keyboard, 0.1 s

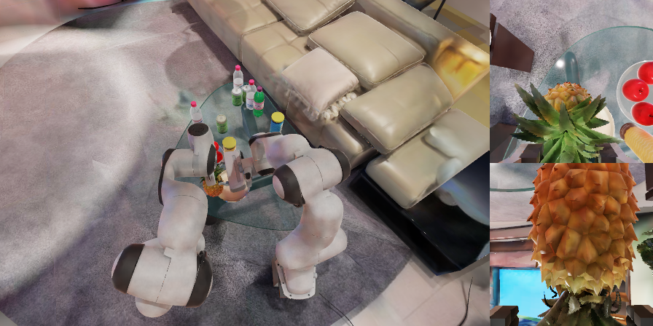R -121 1028 545, -98 8 -20, 20 -1 -98, 78. L -158 959 532, 0 100 0, -22 0 98, 35. Camera 1268, 0 86 51, 100 0 0

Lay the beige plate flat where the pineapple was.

R> d13 f6 w3 i1 l1 L> x10
